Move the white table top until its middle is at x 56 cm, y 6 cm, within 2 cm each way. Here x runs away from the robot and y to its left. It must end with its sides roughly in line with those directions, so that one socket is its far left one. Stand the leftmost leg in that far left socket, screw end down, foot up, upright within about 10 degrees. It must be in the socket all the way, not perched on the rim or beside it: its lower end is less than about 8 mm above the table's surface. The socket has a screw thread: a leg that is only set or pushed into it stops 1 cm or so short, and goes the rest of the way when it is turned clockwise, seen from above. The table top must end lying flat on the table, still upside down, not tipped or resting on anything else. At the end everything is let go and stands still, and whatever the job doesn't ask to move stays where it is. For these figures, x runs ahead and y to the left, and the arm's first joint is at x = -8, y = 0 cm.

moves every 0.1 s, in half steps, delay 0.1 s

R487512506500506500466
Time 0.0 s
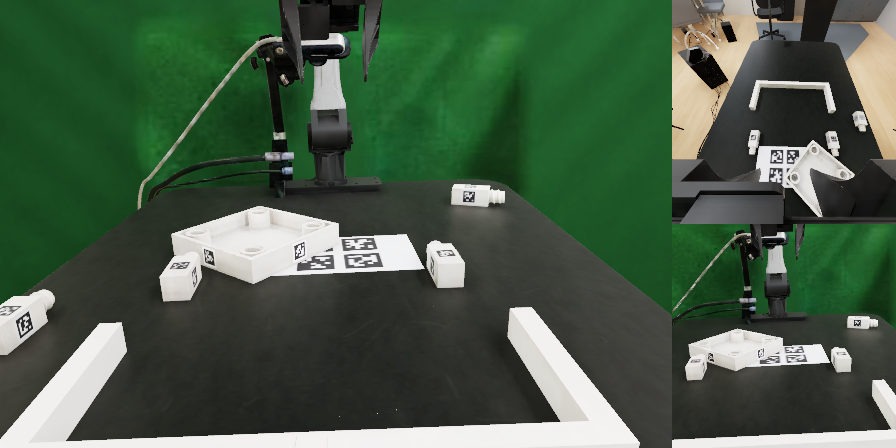C518 R501505412505566425400500493074

R475526513502514501466
R456548526504522499481
R442572538509532499500
R449570536509530499500
R449570536509530499500
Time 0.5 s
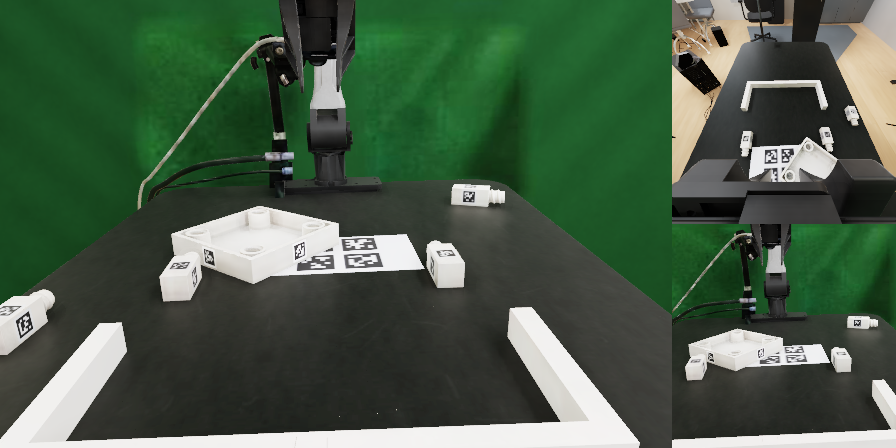C518 R495509414498565424400499502041

R444570537507532498500
R436578543509536499500
R451566537509530499500
R452566537509530497500
R446568537508532496500
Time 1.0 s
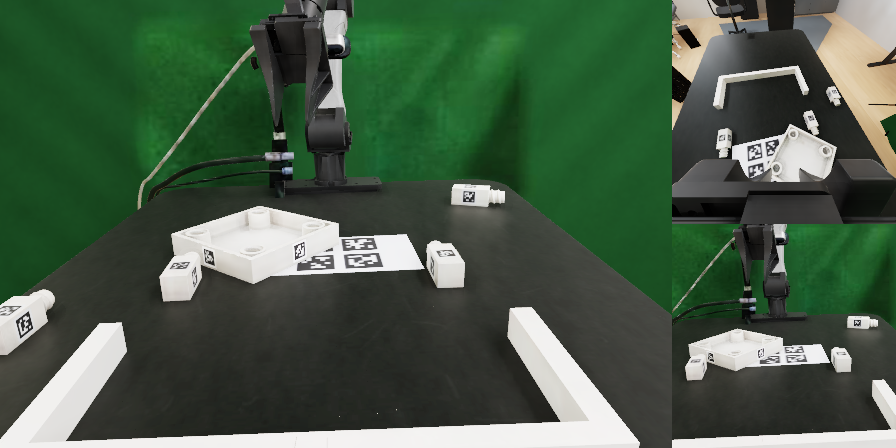C518 R486519419485566426402499519041

R437578545509536497500
R454568540509530497500
R456568540509530497500
R449568541507532498500
R441578548508536496500
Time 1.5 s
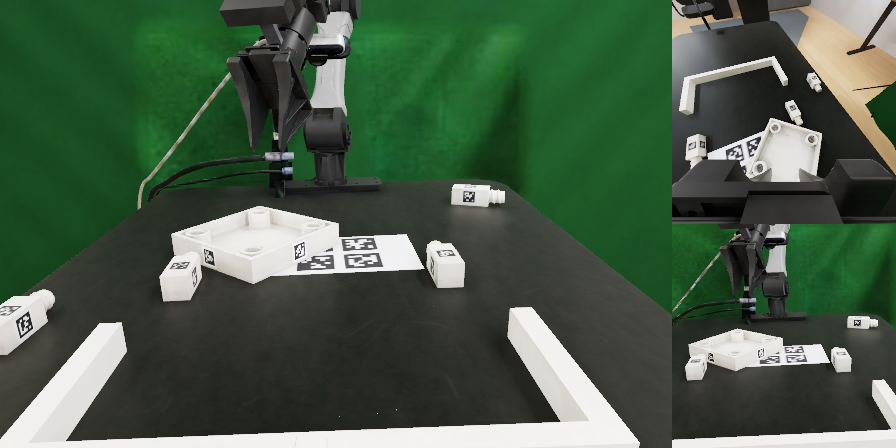C518 R475527422471564429407500538041

R451588560516532495500
R500500500500500500500
R500500500500500500500
R513494500
R513494500
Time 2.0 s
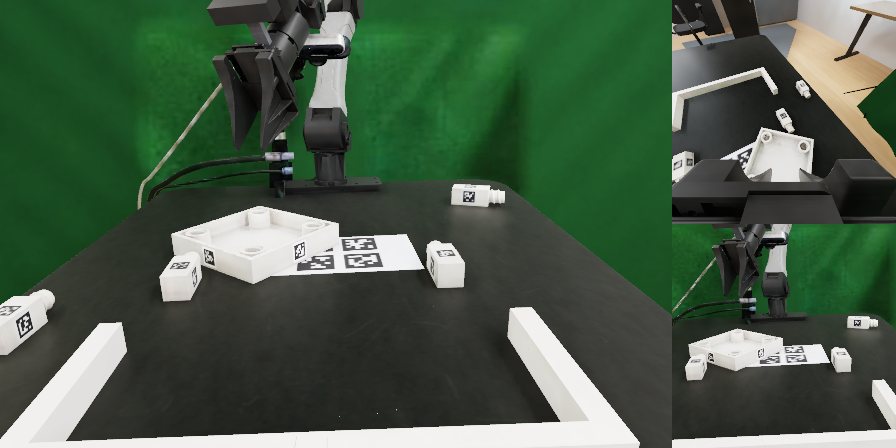C518 R471527422467561428409500543041

R511494497
R506498500
R506500502
R506500502
R513490494500496500509
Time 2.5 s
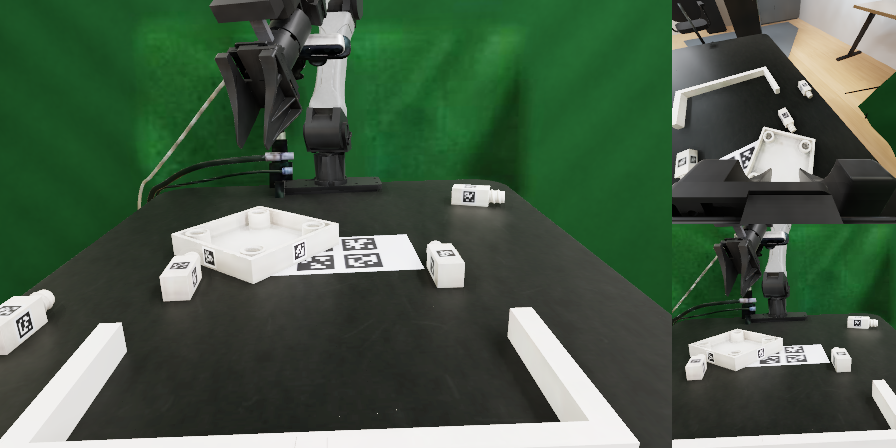C518 R473526422468562428409500541041

R517478486500492500509
R527458475498484499505
R535448469499478502500
R556438461499468502500
R574432459502460501500
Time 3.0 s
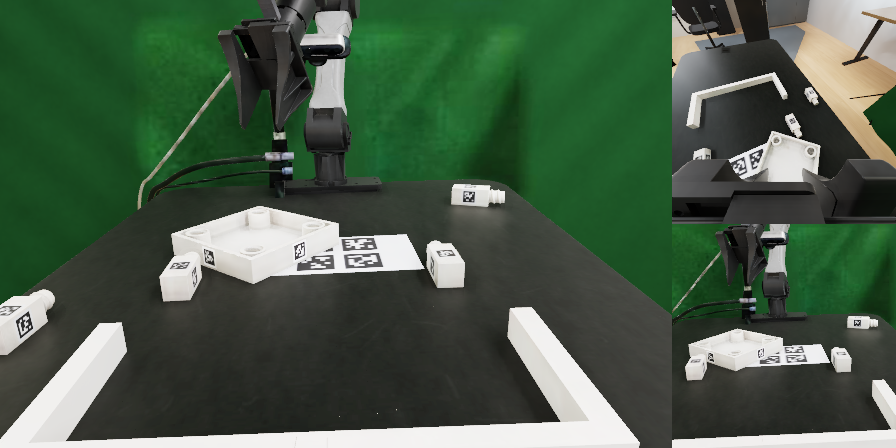C518 R478516418474561425405500532051

R581440463503462499500
R581452469503466499500
R577466476505472497500
R579482483508476496500
R584488487509480497500
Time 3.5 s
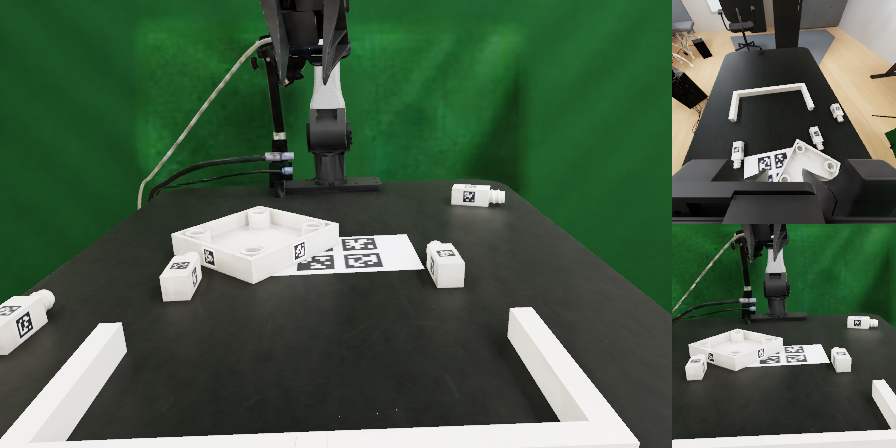C518 R493505412490561422401500513051

R587494492510484495500
R585500498512490495500
R578506504512498495500
R575512507514500496500
R573518515513504498500
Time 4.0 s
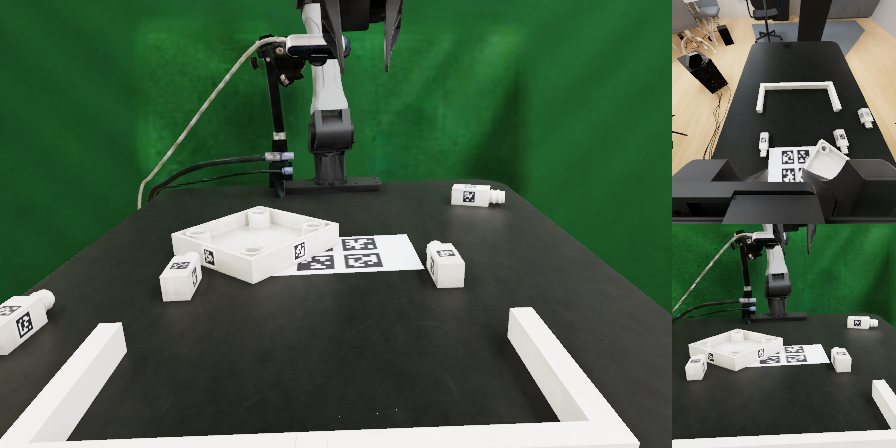C518 R514503412504567426400502497051

R571522521515508500500
R568524524515510500500
R562528528512514502500
R558530535511516504500
R554532540513516506500
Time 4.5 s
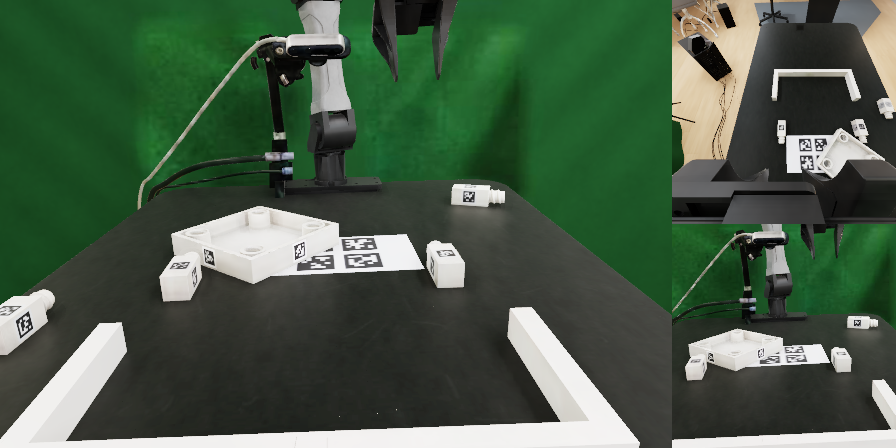C518 R528506419504574433400501496051

R547532544510518507500
R543536549507520511500
R538536552505522512500
R529538553500522515500
R522538557495524517500
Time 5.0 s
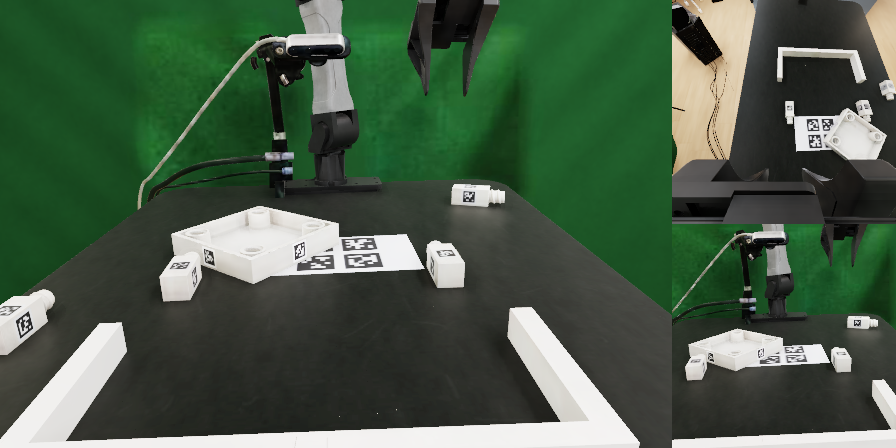C518 R540512432495579439400493499051

R515540559492524518500
R503548564486522523500
R494554565479520525500
R487548553478518522500
R484542545468514521500
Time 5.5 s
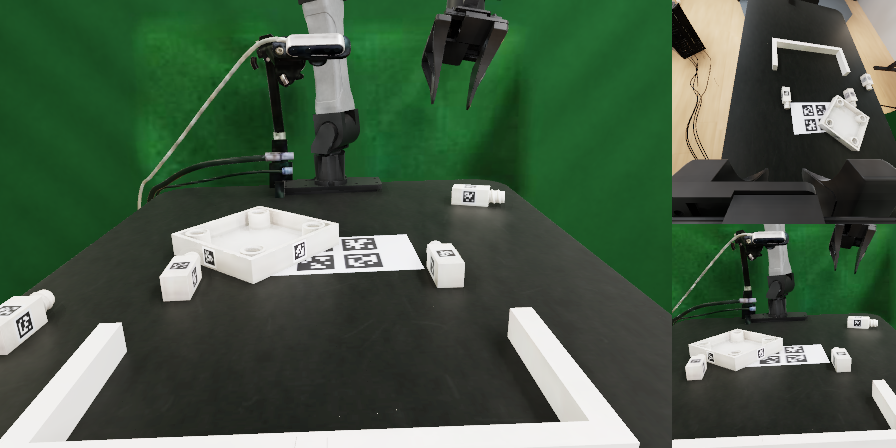C518 R544518449480573435402479506051

R478538541462508521500
R480534531467506517500
R481530521465502510500
R479526519464498507500
R479524519468494509500
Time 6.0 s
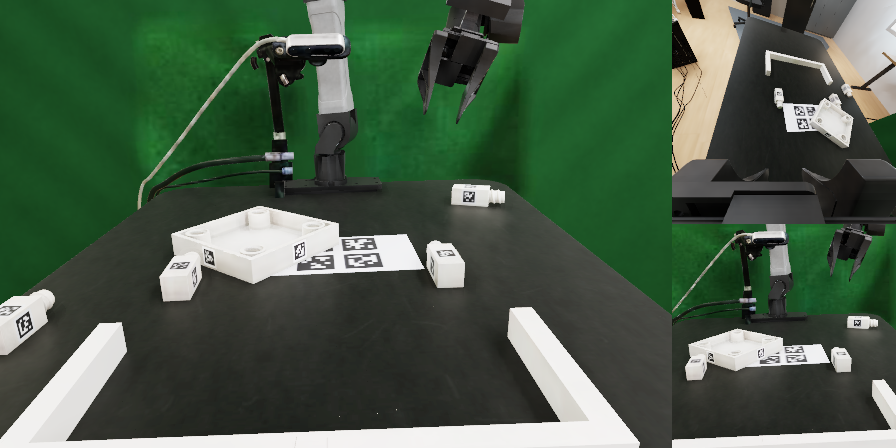C518 R542523457475557422405470509051

R481520513469492505500
R482516509469490505500
R482516509473488506500
R486514504476490503500
R486512504477488501500
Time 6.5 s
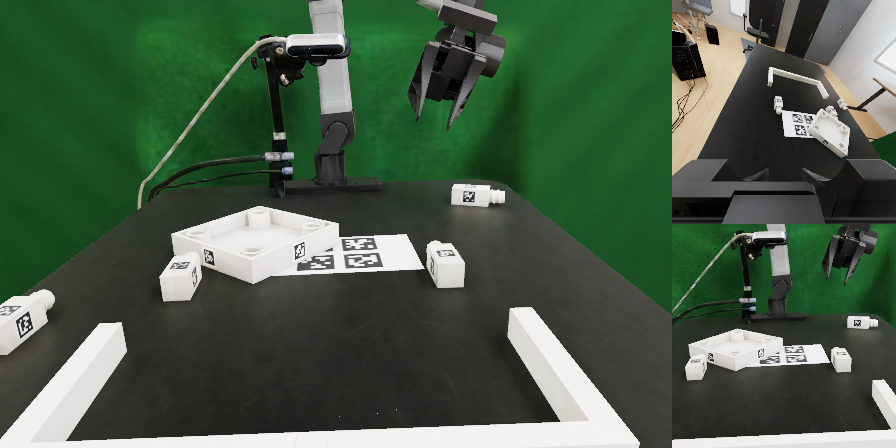C518 R540525461480544412405468506051

R484512505476486503500
R483512507476482503500
R486510504479486500500
R488506498486492498500
R491504495490496497500
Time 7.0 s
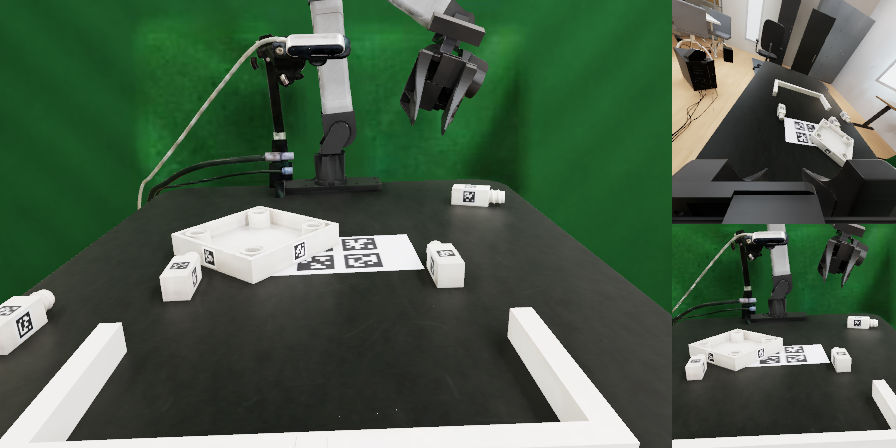C518 R539527463489533406405468500051

R489504494494498500500
R489504496
R489506496
R492504498
R496502499
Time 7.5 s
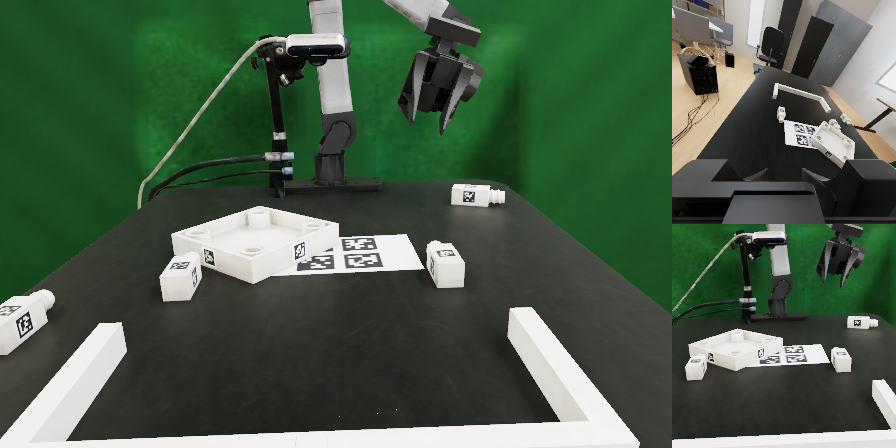C518 R538527462490529405405468500051

hold
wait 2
R492512506511504512500
R485522508522510522500
R479532514534512532500
R477536518542514539500
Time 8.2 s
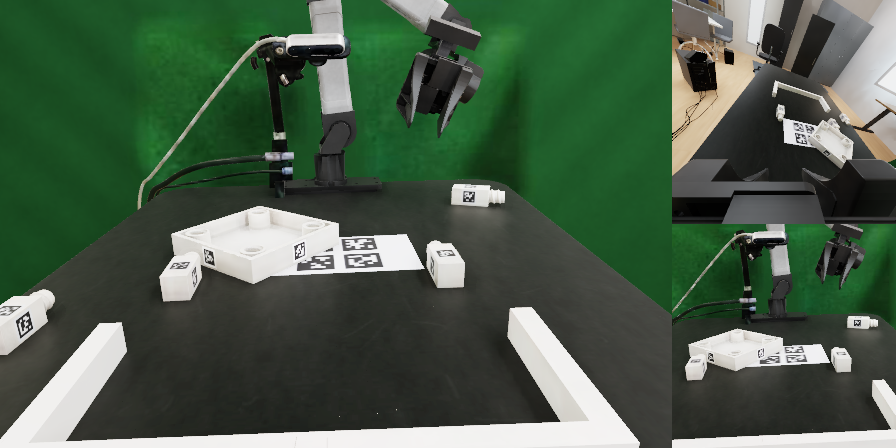C518 R537529463488532406406465500051

R483534522548510540500
R486534525551508539500
R491532529555504538500
R495532530557502537500
R500530532559498531500
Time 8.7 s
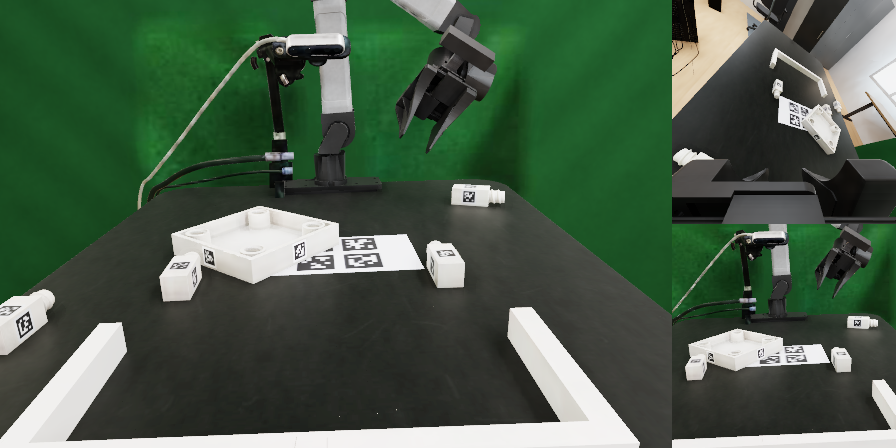C518 R533534465474551418416447494051

R503528530560494530500
R507524530561490526500
R512524529562486524500
R519522527563482520500
R521520526564480518500
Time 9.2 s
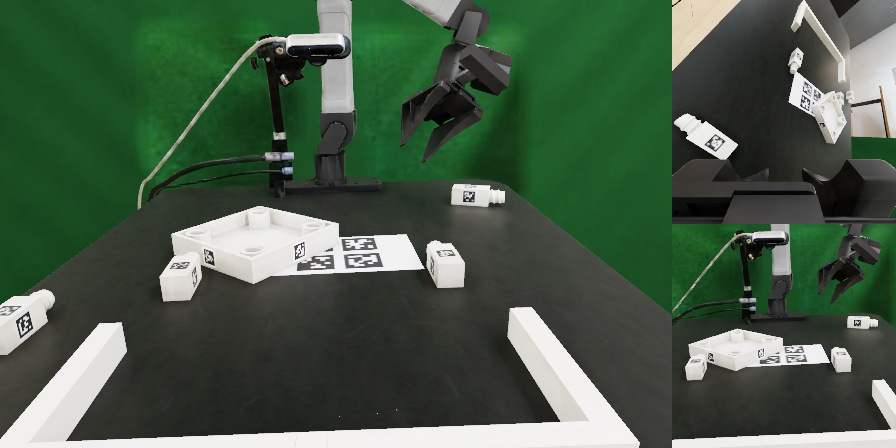C518 R534539470467572439426440470051

R526518523563476514500
R529516520562474509500
R534514517560470504500
R538512514558468502500
R541510511556464497500
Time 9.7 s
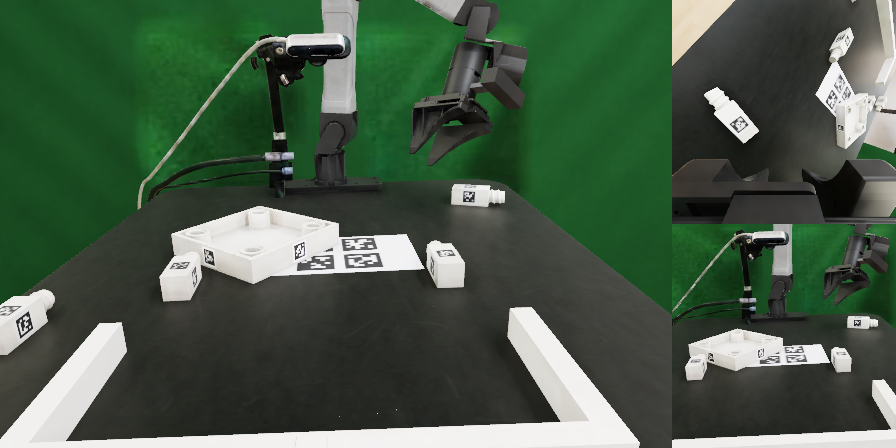C518 R538542472471587461434452442051

R544510508555462492500
R546508502554460490500
R549508499550458487500
R549508497545458485500
R545506496541462484500
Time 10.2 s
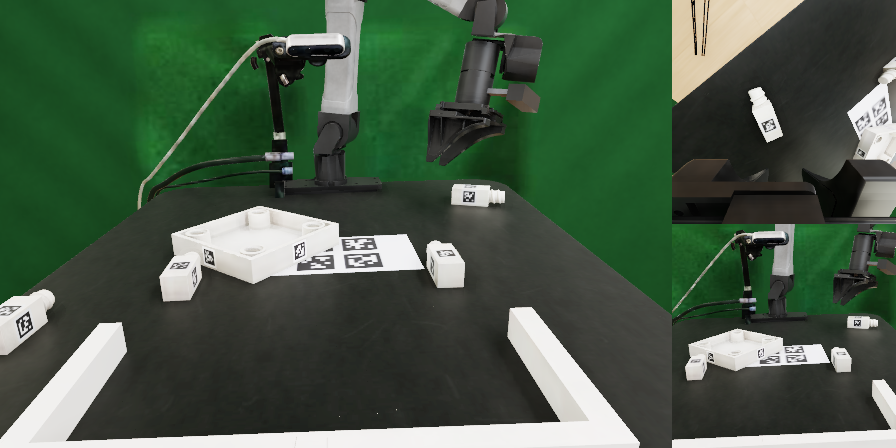C518 R545544472483597481447475419051

R539502496535466484500
R535502494528472486500
R533500494523476486500
R534502492519478487500
R533502489517480486500
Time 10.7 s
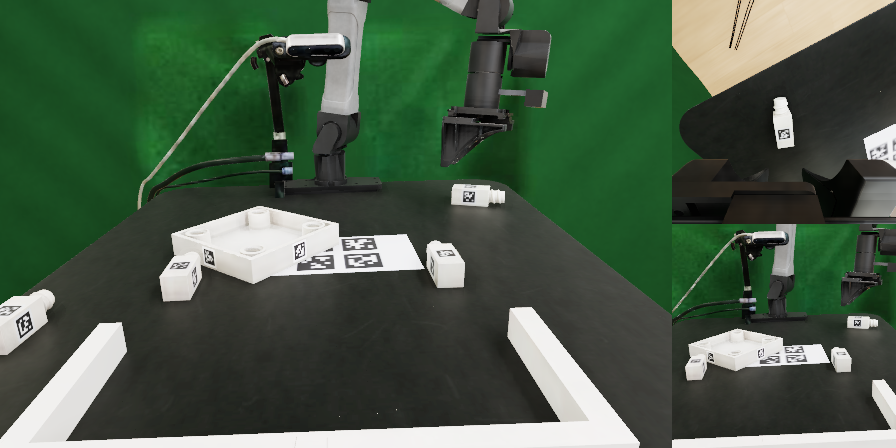C518 R549545471492599493458490410051

R533500489517480486500
R526500490514484488500
R521500492511490491500
R517500493508494494500
R516500495508496496500
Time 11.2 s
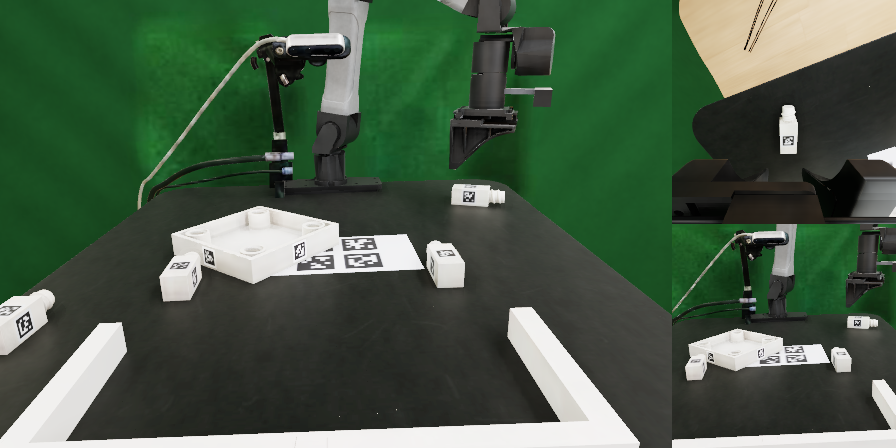C518 R552545470497600498466497406051

R515500492506498495500
R515498492506498495500
R510498495
R507500498
hold
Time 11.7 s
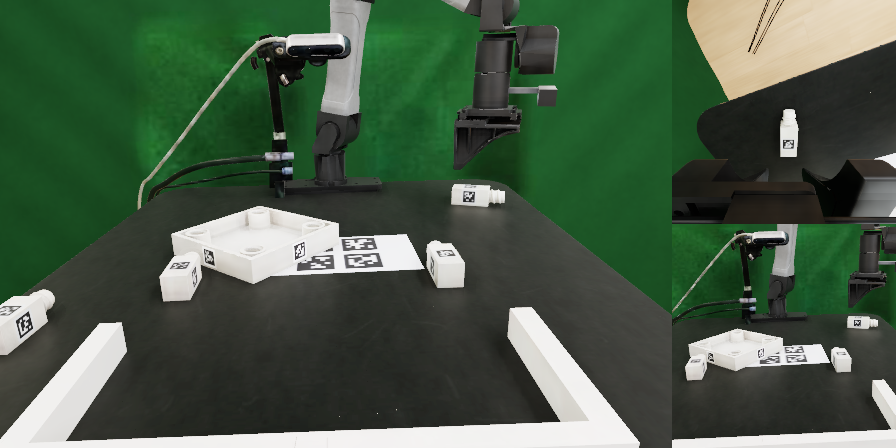C518 R554545469499600500467500406051

hold
hold
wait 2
R511510493
R521520488
R526530483
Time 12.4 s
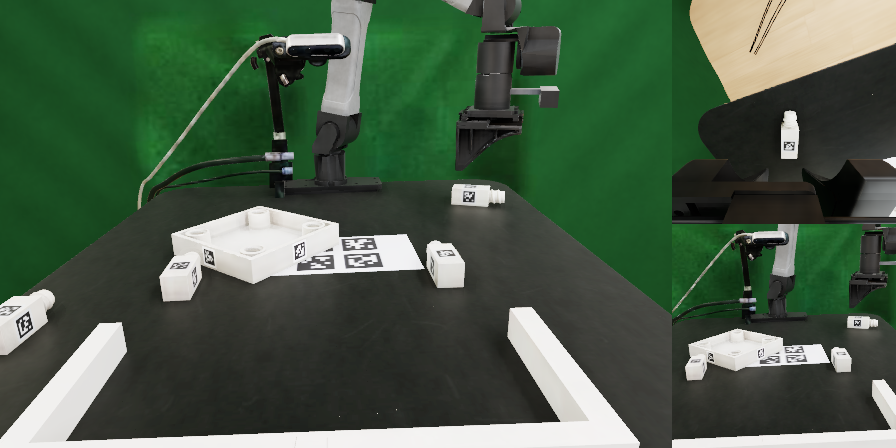C518 R555546469500600501467501406051

R523532486
R518530489
R515524492
R508514494
R505512497
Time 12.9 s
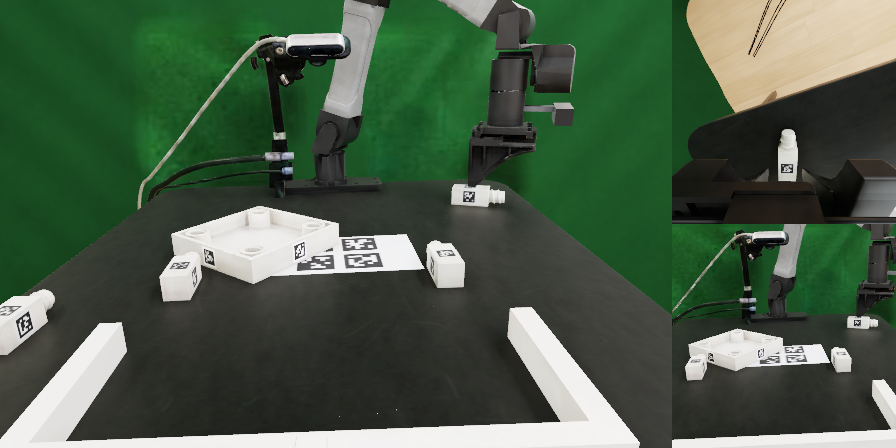C518 R560552466499600501467501406051

R503514499
R501518498
R496522501
R491524503
R487522506500500506500
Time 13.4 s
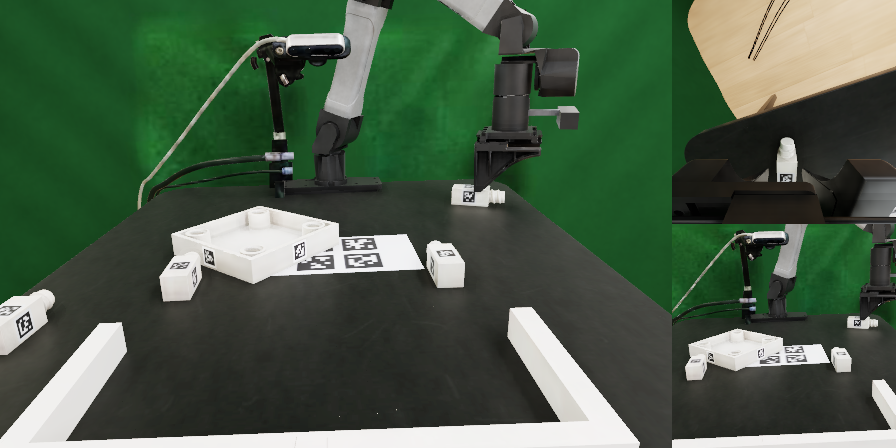C518 R562554465502600500467501406051

R483518507502500507500
R481516508502500507500
R481514508502500507500
R481514508502500507500
R481514508502500507500
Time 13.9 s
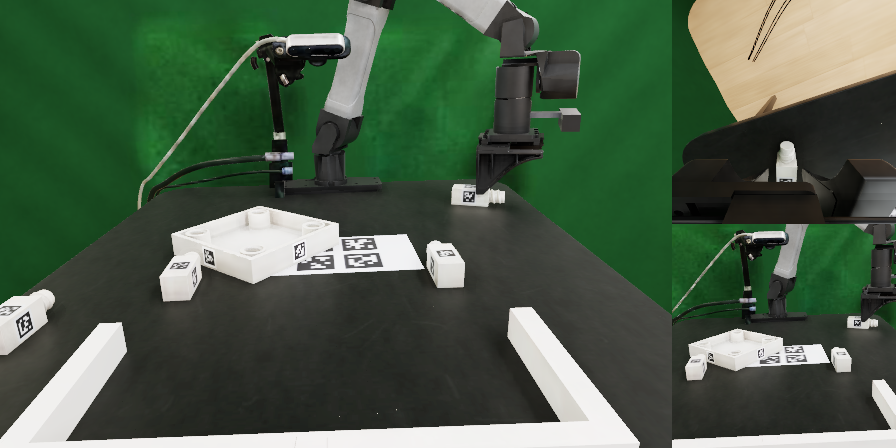C518 R562555465502600500467501406051

R485510508500500506500
R491506503
R496504501
hold
hold
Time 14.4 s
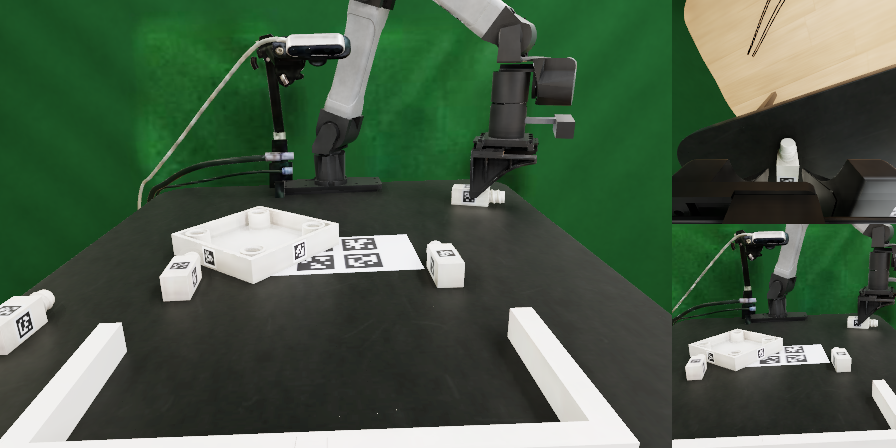C518 R560557466499600501467501406051

hold
hold
R500500500500500500463
R500500500500500500463
R500500500500500500479
R500500500500500500488
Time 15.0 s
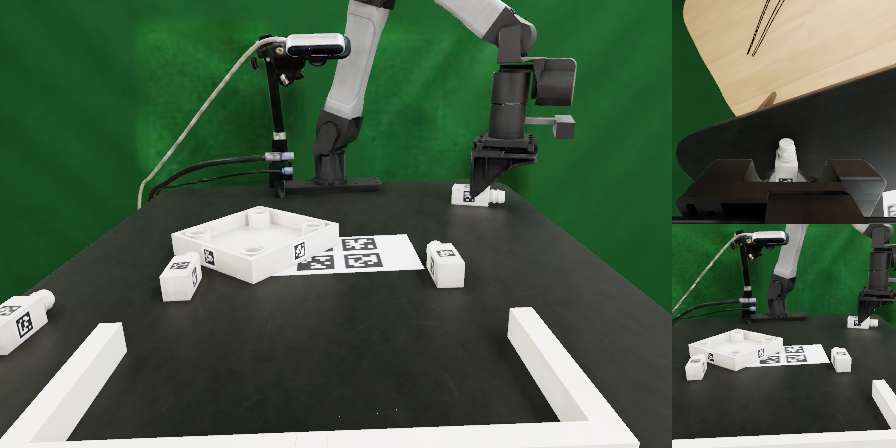C518 R560557466499600501467501406027

R500500500500500500488
R500500500500500500488
R503486499499500497490
R505472497498500493490
R504446495497498495490
R504420493499494497490
R519418473498478493490
R535428448494462486490
R533452437494450486490
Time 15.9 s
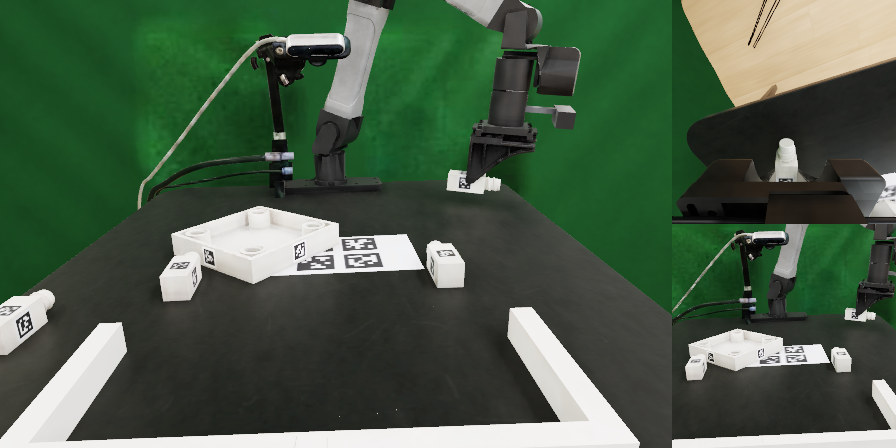C518 R559550465495600503472502404027

R523470434497444491490
R519482435499440496490
R517488434499438497490
R519488435499438496490
R519484435497438495490
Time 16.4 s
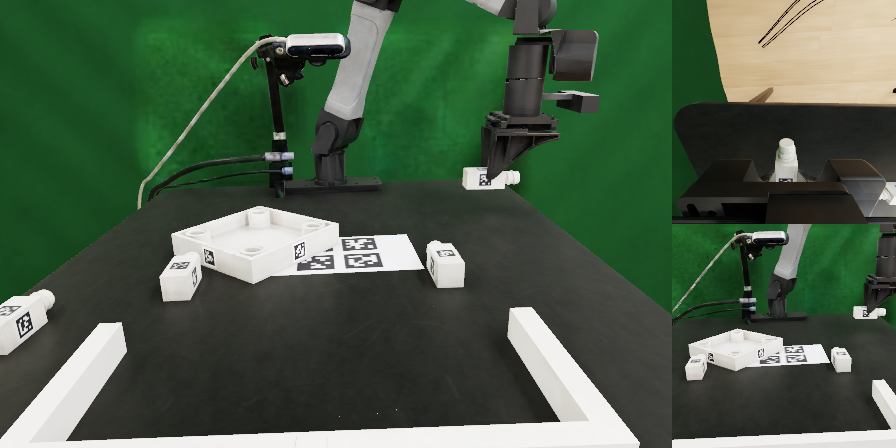C518 R562547455498600502504502400026

R521484433497438495490
R521484433499436496490
R521486433499436496490
R521486433499436496490
R521488433497436495490
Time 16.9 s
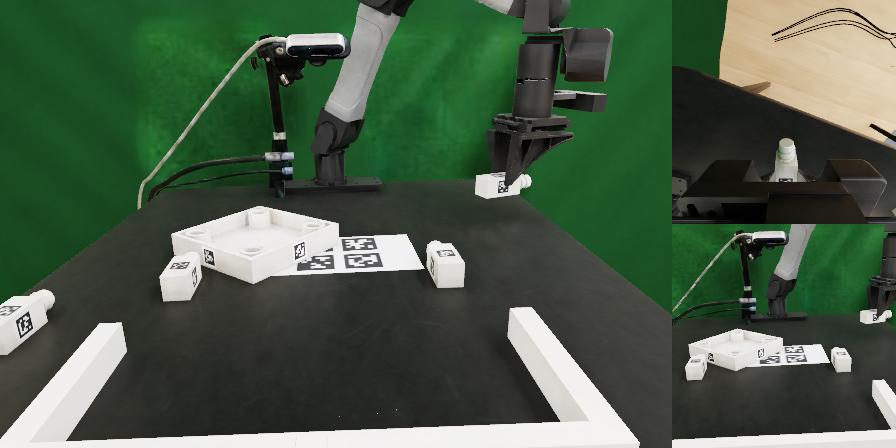C518 R565547443498600502539503408026

R523490434497438495490
R518506449499452496490
R515520465499466496490
R511526478499478497490
R506526487499486497490
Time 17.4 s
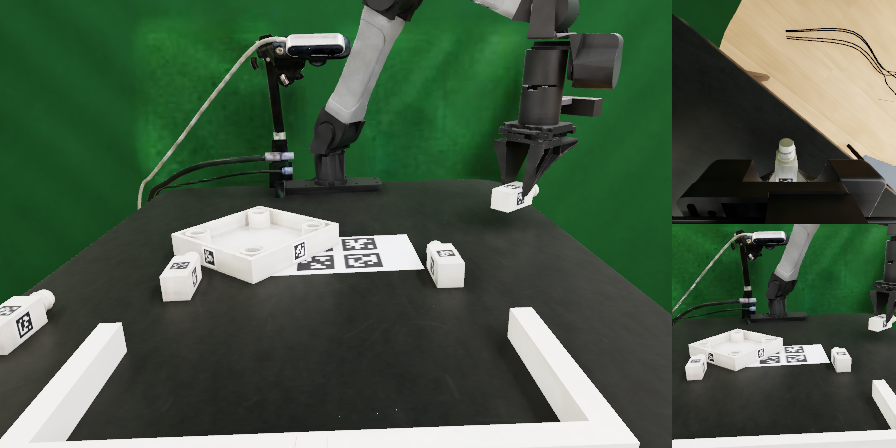C518 R568550434500600501565501424026

R495524494502492501490
R495522496
R497518495
R497518495
R497518497
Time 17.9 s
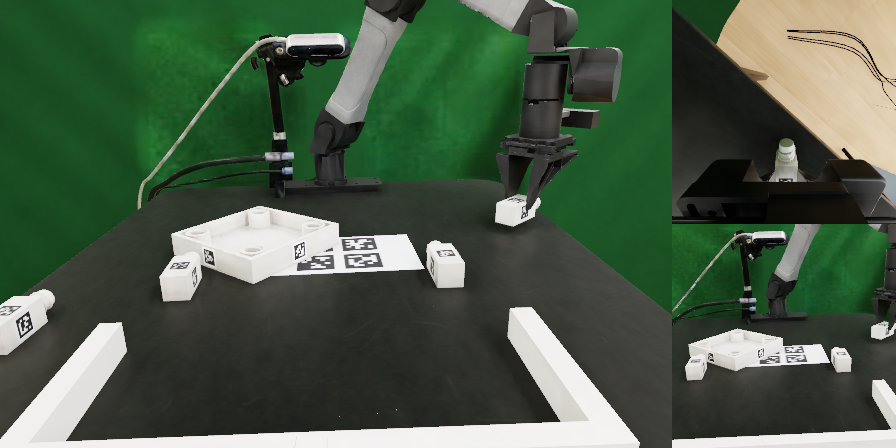C518 R568555434500600501568501427026

R495518496
R495514496
R495508496
R497502497
R497502497
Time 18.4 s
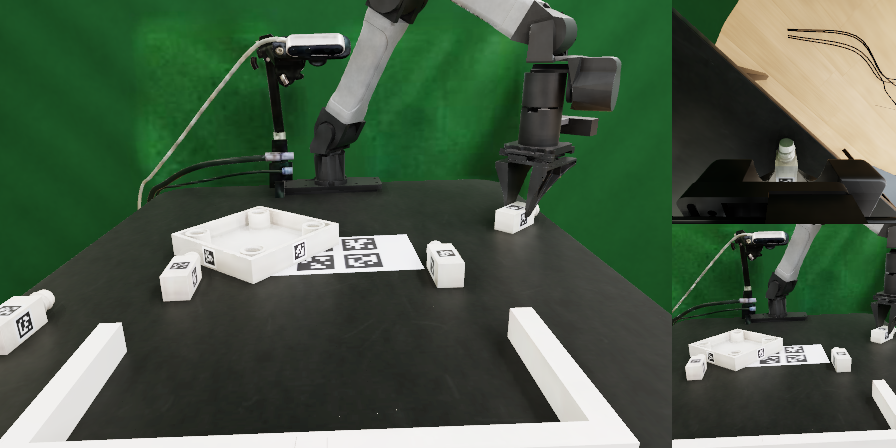C518 R568557434499600501568501427026

R497502497
R497502497
R497502497
R498502499
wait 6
R499502502500500500522
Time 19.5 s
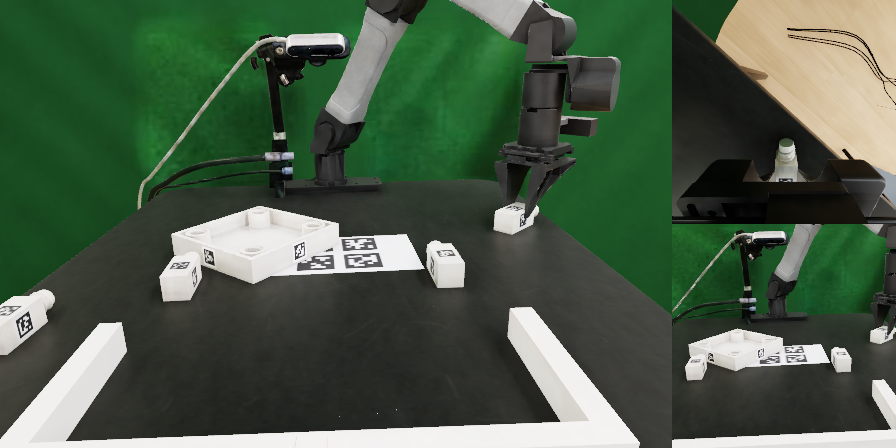C518 R567557433499600501568501427026

R499502502500500500522
R499500502500500500517
R504496499
R504494499
R505494497
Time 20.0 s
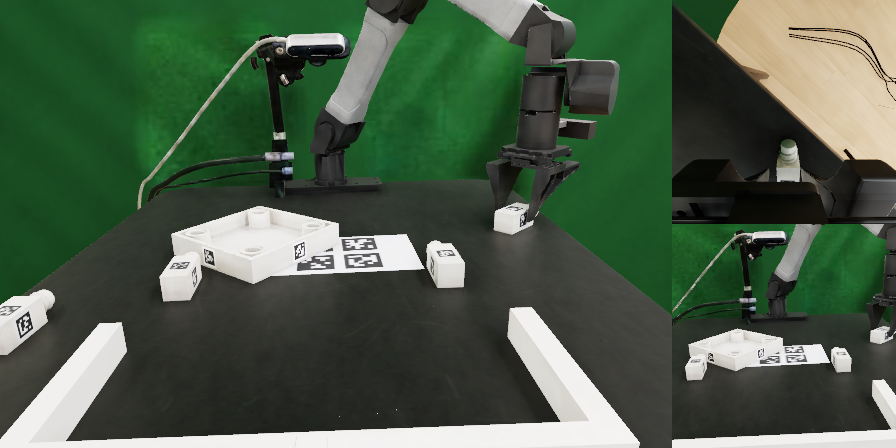C518 R567558433499600502568502427049

R505494497
R508478496495500494500
R511462493493500489500
R496440499493504489500
R479416506493508489500
R453416516495514494500
R433432525500520500500
R431456526505522506500
R423464524505526506500
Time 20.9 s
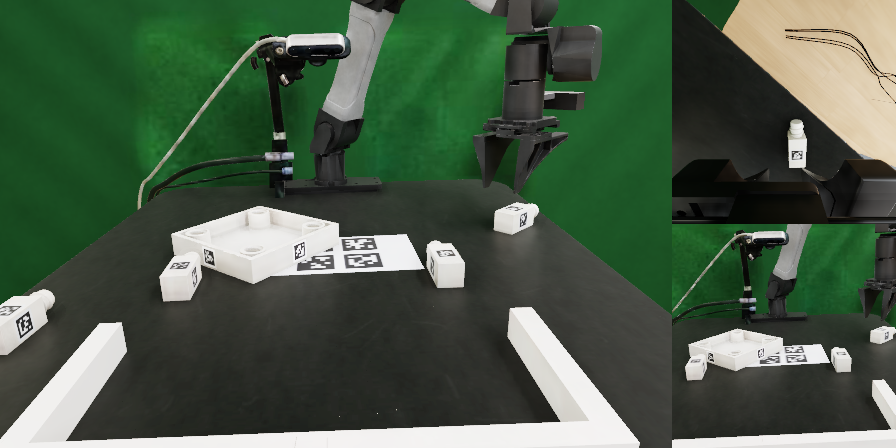C518 R560547436500600501564500423049

R421464519503530503500
R426462516500530500500
R424462507497536495500
R422466500496542492500
R441474500495534494500
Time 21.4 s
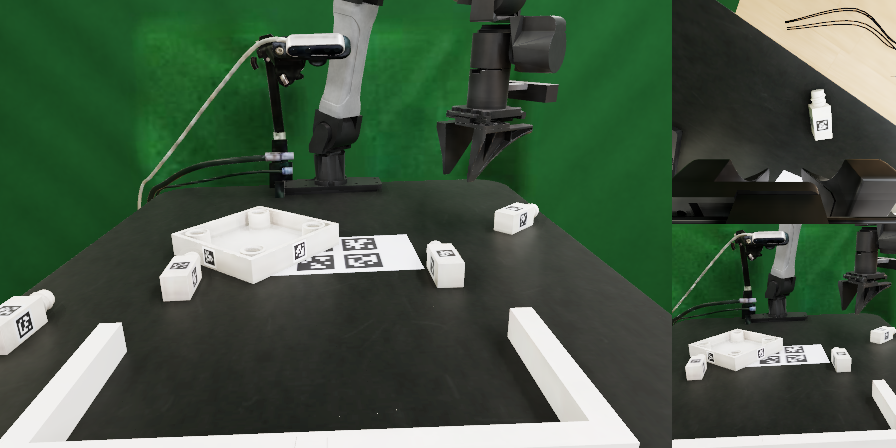C518 R544542438498600503549504413049

R446478498496536492500
R442482496498540493500
R430482488498548493500
R430482484496550492500
R433486487498550493500
